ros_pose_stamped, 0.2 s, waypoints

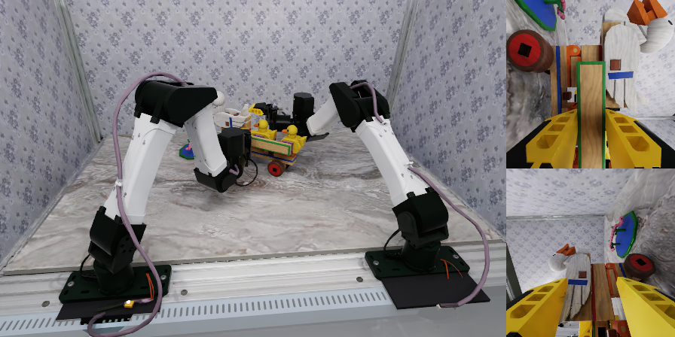R 541 0 121, 21 98 -1, -4 0 -100, 66. L 437 33 106, 98 -20 0, 0 0 100, 31. Camera -441 78 510, 86 -8 -50, -9 -100 0
right_pose: {position: {x: 0.5415, y: 0.0002, z: 0.1207}, orientation: {x: -0.705, y: 0.087, z: -0.063, w: 0.701}}
right_gripper: {position: 0.0659}
left_pose: {position: {x: 0.4371, y: 0.0326, z: 0.1058}, orientation: {x: 0.549, y: 0.448, z: 0.446, w: 0.548}}
left_gripper: {position: 0.0311}

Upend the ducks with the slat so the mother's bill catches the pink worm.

right_pose: {position: {x: 0.5378, y: 0.0005, z: 0.1431}, orientation: {x: -0.700, y: 0.067, z: -0.072, w: 0.708}}
right_gripper: {position: 0.0654}
left_pose: {position: {x: 0.4382, y: 0.0345, z: 0.1068}, orientation: {x: 0.545, y: 0.452, z: 0.451, w: 0.544}}
left_gripper: {position: 0.0000}
